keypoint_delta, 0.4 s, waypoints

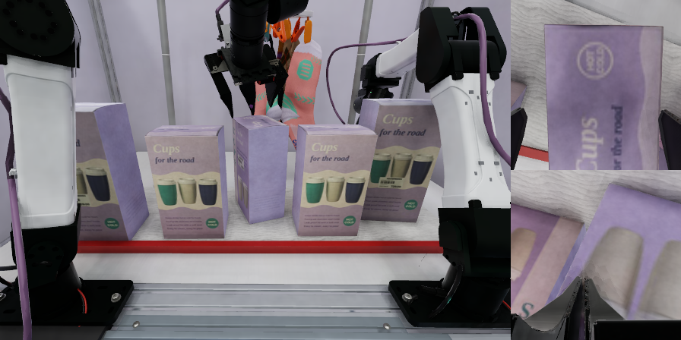R 264 224 576, -37 91 -21, 93 36 -7, 2. L -11 69 515, -8 74 67, 93 -19 32, 85. Camera 338, 0 39 92, 100 0 0

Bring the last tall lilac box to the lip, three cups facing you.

R491490492506499484516500483 L502500499503502501495502499
